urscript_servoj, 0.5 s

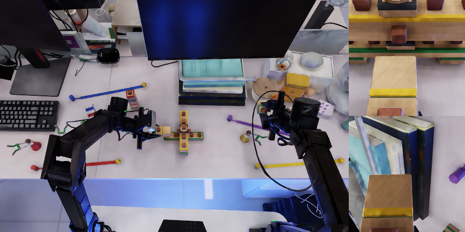R joints -5 80 60 -21 -22 91, 407 -268 186, 71 30 -64, -68 6 -73, 31. L joints -9 112 67 -25 54 70, 361 103 58, 4 -84 -54, -100 -4 -1, 31. Camera 13 3 945, 43 4 -90, 4 -100 -3
servoj([-0.0872, 1.4042, 1.0482, -0.3609, -0.3777, 1.5874]) # right
rq_move(166) # right
servoj([-0.1534, 1.9615, 1.1689, -0.4348, 0.9441, 1.2175]) # left
rq_move(165) # left

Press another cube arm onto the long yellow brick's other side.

servoj([-0.0326, 1.5297, 1.2123, -0.4451, -0.5568, 0.8300]) # right
rq_move(202) # right
servoj([-0.1535, 1.9635, 1.1680, -0.4251, 0.9859, 1.2086]) # left
rq_move(200) # left
